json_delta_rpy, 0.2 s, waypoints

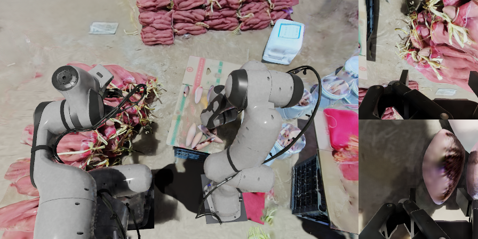R 397 -228 19, 0 1 -100, -31 95 1, 63. L 346 278 428, 46 1 -89, 1 100 2, 89. Camera -167 7 1138, 47 -3 -88, -7 -100 0

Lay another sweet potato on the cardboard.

{"right": {"position": {"x": -14.5, "y": -5.5, "z": -7.7}, "rotation": {"roll": -0.6, "pitch": 0.1, "yaw": -0.3}}}
